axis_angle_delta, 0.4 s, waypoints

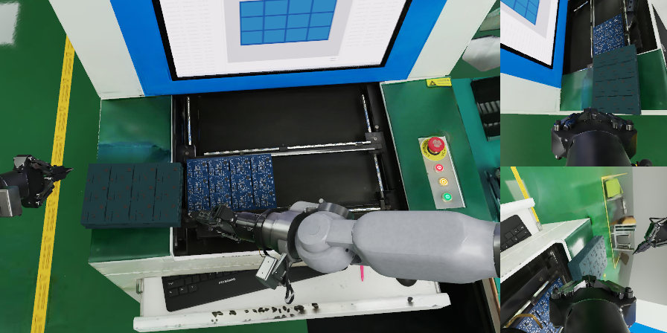R 468 119 79, 40 77 -50, 24 44 87, 0. L 556 341 143, 54 -38 -75, -82 -1 -58, 0. Camera 153 32 958, 42 -4 -91, -9 -100 0

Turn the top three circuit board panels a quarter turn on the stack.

right position: 0.7 0.6 -0.9; rotation: 0.53 -0.50 -0.69 0.1; gripper: 0.1
left position: 1.7 1.1 -2.3; rotation: 0.71 0.12 -0.69 8.0
